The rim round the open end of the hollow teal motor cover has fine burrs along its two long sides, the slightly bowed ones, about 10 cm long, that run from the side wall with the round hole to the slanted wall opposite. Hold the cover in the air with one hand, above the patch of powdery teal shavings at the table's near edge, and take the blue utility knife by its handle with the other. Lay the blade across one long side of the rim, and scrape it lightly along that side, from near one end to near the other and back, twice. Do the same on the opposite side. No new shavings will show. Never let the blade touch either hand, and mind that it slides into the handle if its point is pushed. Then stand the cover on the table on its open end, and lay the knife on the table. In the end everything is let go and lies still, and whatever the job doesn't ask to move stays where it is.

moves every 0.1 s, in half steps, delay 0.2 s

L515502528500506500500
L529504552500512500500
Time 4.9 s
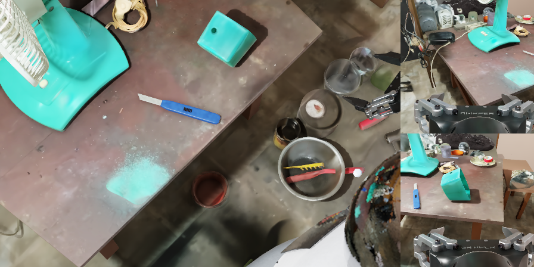C570 R573771377436559549559498580104e653732256 L441771277468558575593502538103e537734168

L536502567500516500500e439498479
L536502567500516500500e428496477
L540506568500518500500
L540504568501518498500
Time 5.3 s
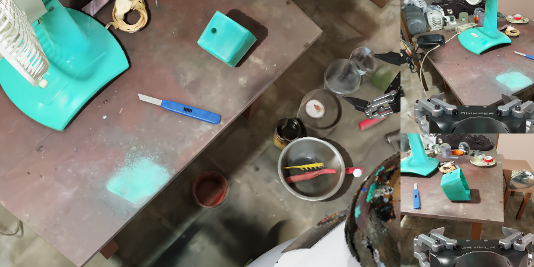C570 R573771377436559549559498580104e653732256 L445772287474558577595502531103e531735167

L536502567500516500500
L533502567500516500500e425516506
L536502567502516501500e419514507
L537506565500516500500
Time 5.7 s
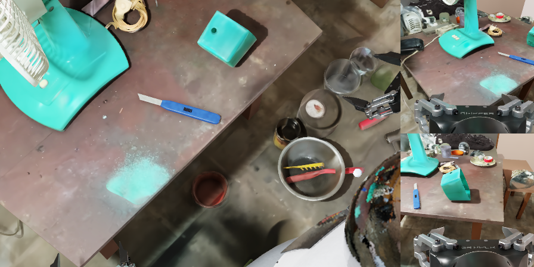C570 R573771377436559549559498580104e653732256 L453772300483559579598502520103e518738167

L539506566500516500500
L533502567500516500500
L534504566500516500500e382492518
L536508564499518502500
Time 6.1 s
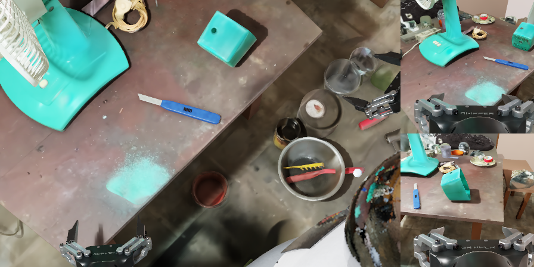C570 R573771377436559549559498580104e653732256 L460773313492558581600501509103e503742170

L537508565500518500500
L534504566500516500500e389488547
L534506566499516502500e389486554
L533506565499516502500
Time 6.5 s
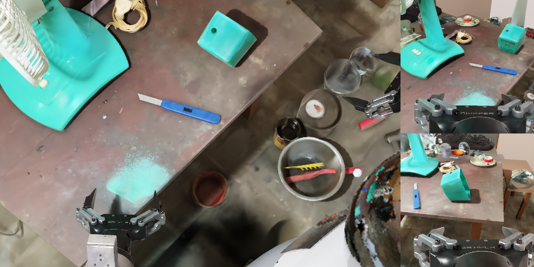C570 R573771377436559549559498580104e653732256 L468774326501558581600501498103e482741176

L534504566500516500500
L533504567499516502500e425498572
L530504565500516503500e428494574
L530504565500516503500
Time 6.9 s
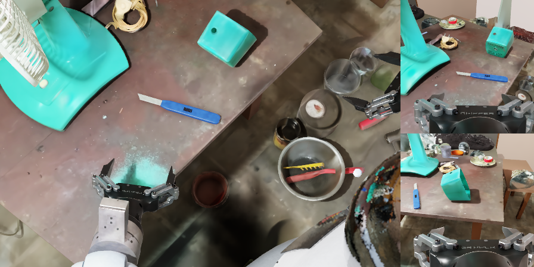C570 R573771377436559549559498580104e653732256 L475775339510559580599501487103e465741188

L532506566500516500500
L534504566500516500500e454500583
L532504566499516502500e456494584
L532504569499516502500
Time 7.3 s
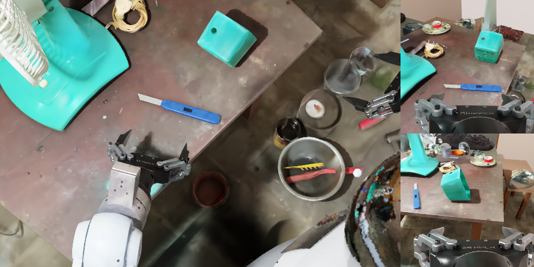C570 R573771377436559549559498580104e653732256 L483776353520559578597501474103e453741205

L533504567500516500500
L530506565500514500500
L532506566500514500500e476488583
L532504566499514502500e472480585
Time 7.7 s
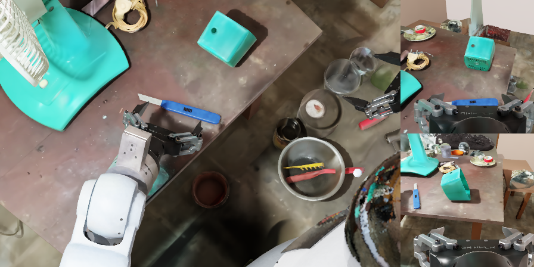C570 R573771377436559549559498580104e653732256 L490777366529559575593501464103e448741222

L527504566500516503500
L532504566500516500500
L525508562499512502500
L514502542500508503500e484474555
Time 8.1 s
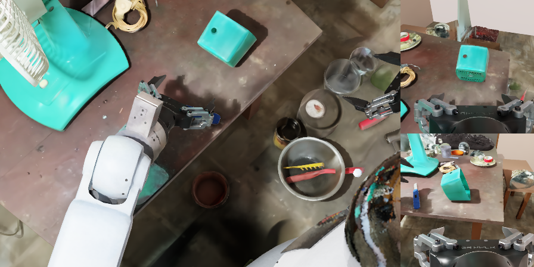C570 R573771377436559549559498580104e653732256 L497778377536559572589501455103e445739235

L513502534500508500500e479466544
L510506531499508502500
L513504531500506500500
L512502525502506501500
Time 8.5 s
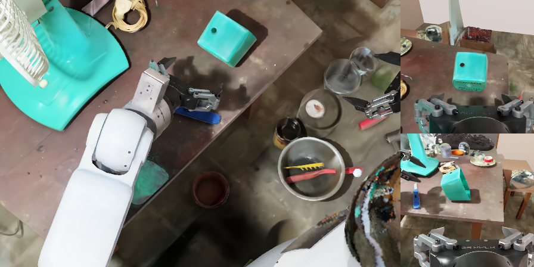C570 R573771377436559549559498580104e653732256 L501778387541560569586501448103e443736247

L508502520e486472530
L507500517500504500500e483466527
L502502514
L501502513
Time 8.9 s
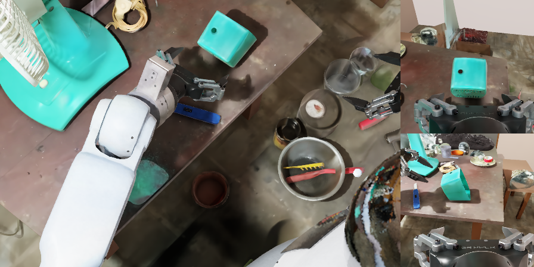C570 R573771377436559549559498580104e653732256 L503779391543559568584501446103e442733253

L509502511500504500500
L506500512e489474522
L504500512e487470522
L498500506
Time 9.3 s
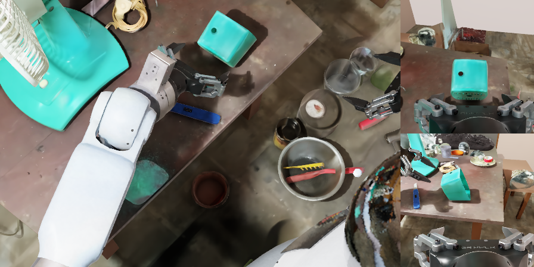C570 R573771377436559549559498580104e653732256 L505779393545559567583501444103e441731256

hold
hold
hold
hold
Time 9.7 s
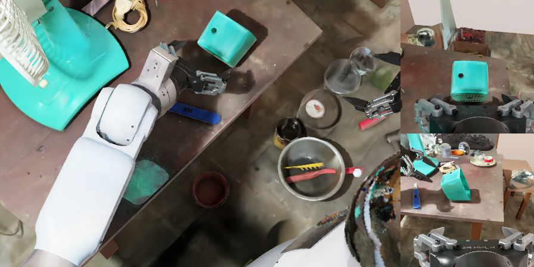C570 R573771377436559549559498580104e653732256 L505779394544559567583501444103e440728259

L507518517
L516538533500502500500
L524548539
L524550539
L516530523e513496531
L516528519e511494530
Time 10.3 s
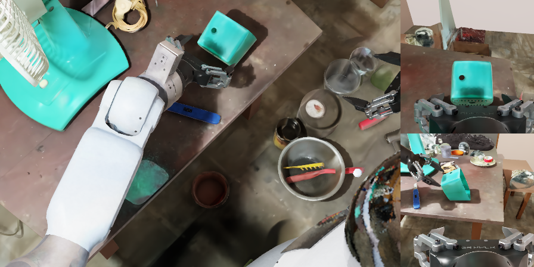C570 R573771377436559549559498580104e653732256 L508785400545559567582502443103e444729265

L512526525
L519526525
L510518514
L506516509
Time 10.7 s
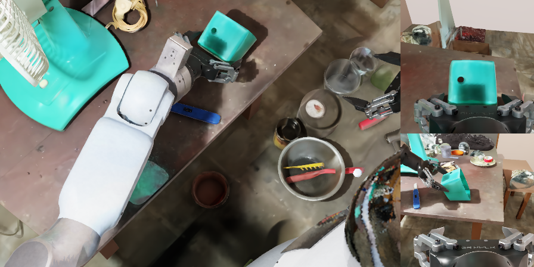C570 R573771377436559549559498580104e653732256 L512790405545559567582502443103e447729271

L509516511
L513516509
L511516508e506494516
L508514506e504492515
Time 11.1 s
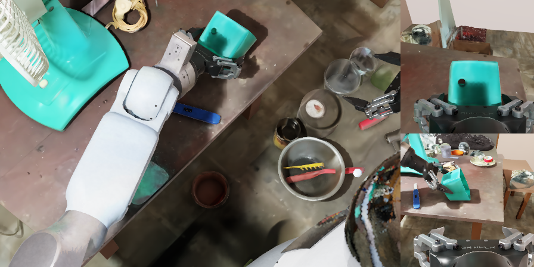C570 R573771377436559549559498580104e653732256 L513792408545559567582502443103e449730274

L504510508
L506506509
L507508507
L505506506
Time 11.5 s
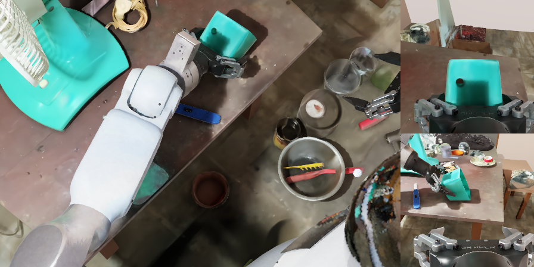C570 R573771377436559549559498580104e653732256 L514795409545559567582501443103e450730276

L503506502
L503504500
hold
hold
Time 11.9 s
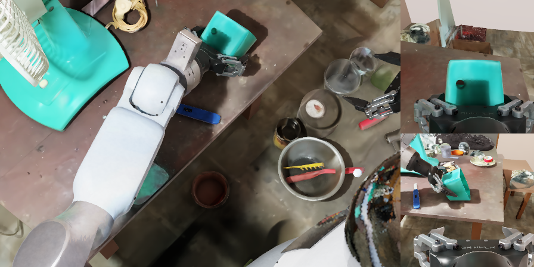C570 R573771377436559549559498580104e653732256 L515795410545559567582502443103e451730277

hold
L503502500500502500460
L501502498500502500460
L500500500500500500460
L500500500500500500460
L500500500500500500460
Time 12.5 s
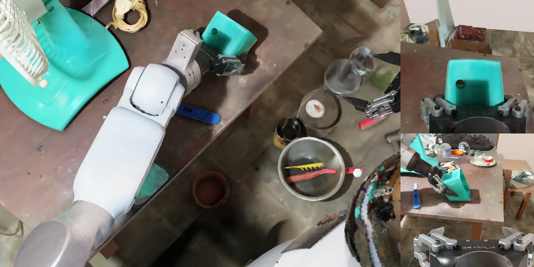C570 R573771377436559549559498580104e653732256 L515795410545559567582502443091e451730277

L500500500500500500460
hold
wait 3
R500500500500500500460 L500470500
R500500500500500500460 L500440500
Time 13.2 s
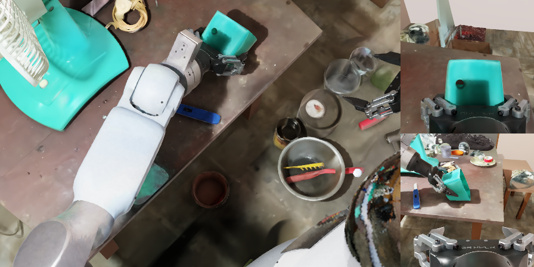C570 R573771377436559549559498580104e653732256 L515795410545559567582502443091e451729277

R500500500500500500460e528474510 L498414506
R500500500500500500467e537466514 L497440508
R501504496498498499479 L486456485504506508490
R498500499500500500488 L473460462506508516490
